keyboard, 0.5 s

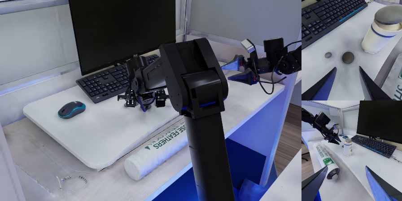R 273 407 926, -98 17 -6, -6 -1 100, 87. L -17 470 819, 0 67 74, 100 0 0, 53. Camera 516, 0 49 87, 100 0 0

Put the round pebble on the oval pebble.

L> a1 f10 w18 x1
